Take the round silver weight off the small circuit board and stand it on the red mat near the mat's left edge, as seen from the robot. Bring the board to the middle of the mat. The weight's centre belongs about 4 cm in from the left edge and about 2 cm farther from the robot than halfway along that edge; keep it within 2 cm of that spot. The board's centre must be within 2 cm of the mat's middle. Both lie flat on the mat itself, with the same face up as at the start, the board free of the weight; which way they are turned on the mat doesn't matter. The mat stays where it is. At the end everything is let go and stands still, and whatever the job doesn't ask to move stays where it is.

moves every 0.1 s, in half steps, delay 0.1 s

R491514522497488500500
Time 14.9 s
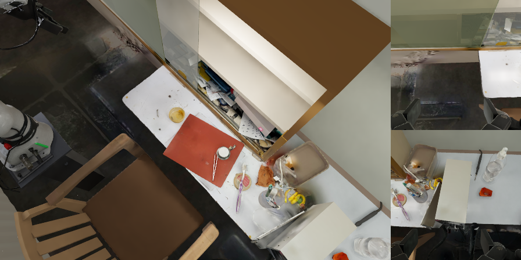C570 R574685216534588533570499429089e458633121 L394682409535589531566500425089e298632293

R483530543494478499500
R479540561492472499500
R480538560492472499500
R487526545494478499500
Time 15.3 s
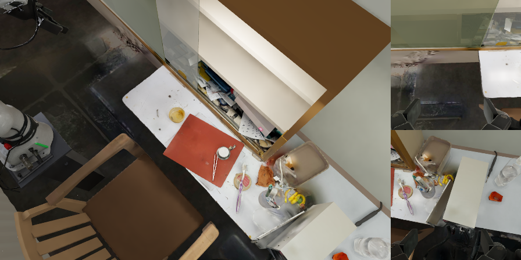C570 R570693226529590533582494444089e464629121 L394682409535589531566500425089e298632293

R485528546494478499500
R481532552493474498500
R483530548494478499500
R486528548494478499500
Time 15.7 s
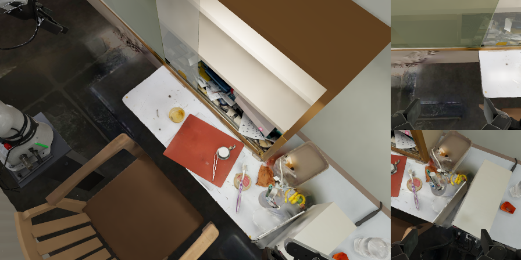C570 R566699236524591533591491459089e473622124 L394682409535589531566500425089e298632293

R483530548493472498500
R482530549494476499500
R485530549496478501500
R485528549493474500500
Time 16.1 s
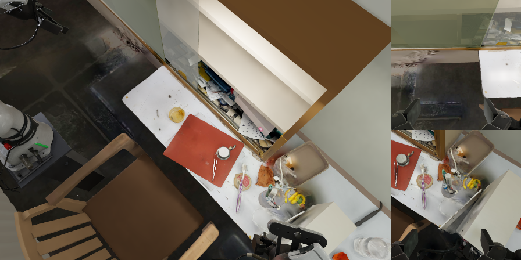C570 R563705245520592533596488476089e483616130 L394682409535589531566500425089e298632293

R483528548493478500500
R484532552494478499500
R483530550493474498500
R482530546494478499500
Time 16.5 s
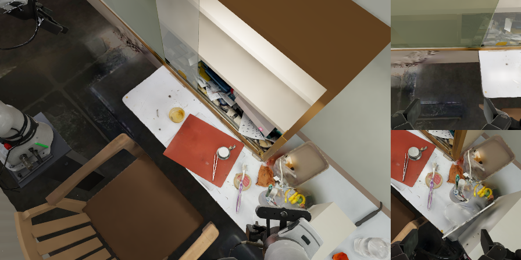C570 R558712255514594531599486495089e492611138 L394682409535589531566500425089e298632293

R486530548494478499500
R484532552494474499500
R482530549494478502500
R486530551493478500473
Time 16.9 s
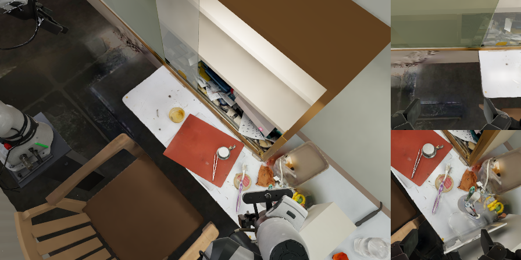C570 R554719265510596528598486513089e499607150 L394682409535589531566500425089e298632293

R485528549493474498473
R481528547494478499476
R485532549494478499485
R486532551493474500495
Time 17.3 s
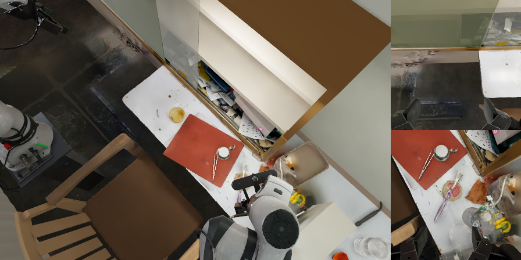C570 R551725274507597525594486531061e504606163 L394682409535589531566500425089e298632293

R483530548493478500500
R483530550493478500500
R485530549494474499500
R482528546494478499500
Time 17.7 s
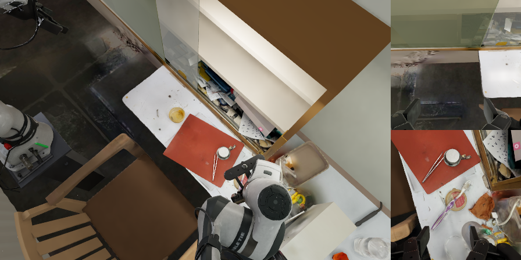C570 R547732284503598520587487548062e507607176 L394682409535589531566500425089e298632293

R485532549493478500500
R483532553492472499500
R482528549493478500500
R482532549493478500500
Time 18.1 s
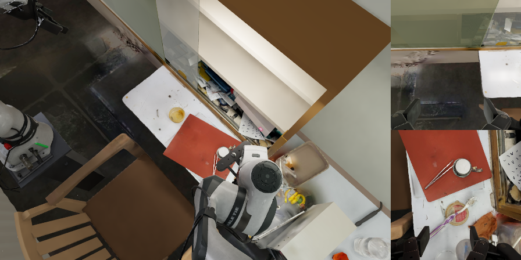C570 R543739294501599515577490563062e508610189 L394682409535589531566500425089e298632293

R482530549493474500500
R482528546493478500500
R483532550493478498500
R482532549493474498500
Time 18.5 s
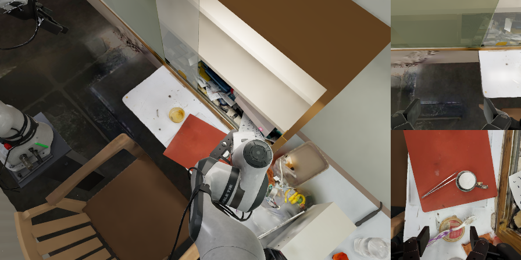C570 R540745303499599511564492576062e508615202 L394682409535589531566500425089e298632293

R483528548493478500500
R486532548493478500500
R485532549492474499500
R482528546492478499500
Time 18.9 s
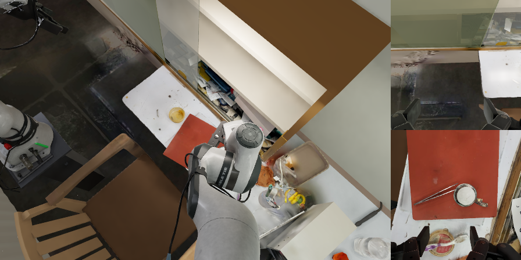C570 R536751311499600506551496586062e509620211 L394682409535589531566500425089e298632293

R486534541493480498500
R493530533494482499500
R490530530496484501500
R492524529496486501500
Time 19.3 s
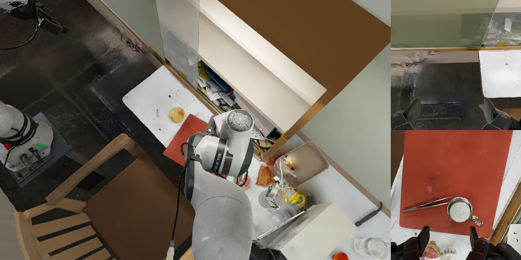C570 R533758319499600501538499592062e509627219 L394682409535589531566500425089e298632293

R496512515497492500500
R498512507
R498516504
R499520506
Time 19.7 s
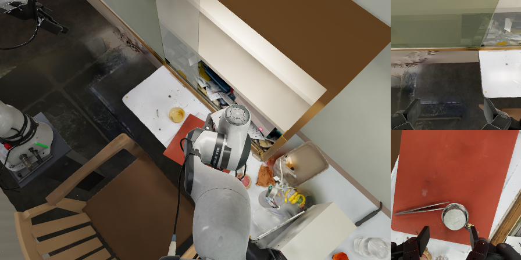C570 R532761322499600499533501594062e510631223 L394682409535589531566500425089e298632293

R500516507
R499512506
R499512506
R499516506
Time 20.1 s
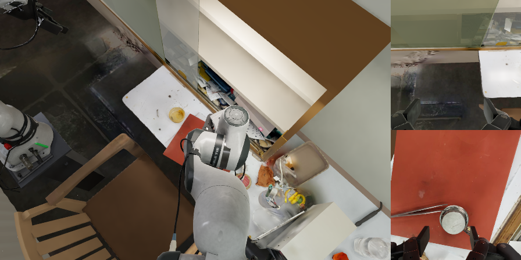C570 R532764323499600499533501594062e510633225 L394682409535589531566500425089e298632293

R501512504
R500504503
hold
hold
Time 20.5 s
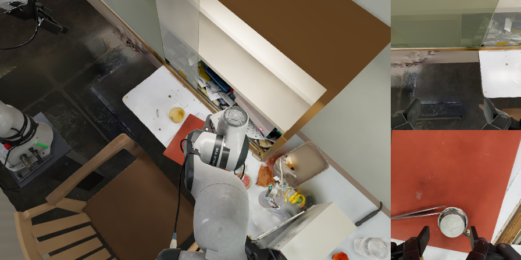C570 R532766323499600499533501594062e510635226 L394682409535589531566500425089e298632293

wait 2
R503514500
R506530501
R507540502
R504538505
R501524504
